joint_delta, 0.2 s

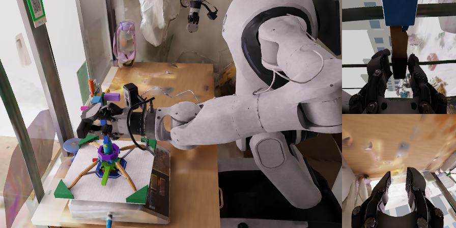R joints 115 -41 -140 -103 -146 36 -50, 246 -510 288, 13 31 -94, -22 94 28, 29. L joints 6 6 14 -117 100 27 -22, 493 444 387, 100 -1 -1, -1 -1 -100, 32. Camera 245 1013 825, 6 -81 -58, -100 -7 0

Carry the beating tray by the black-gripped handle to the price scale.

R500500500500500500500501 L500501500501499500502513
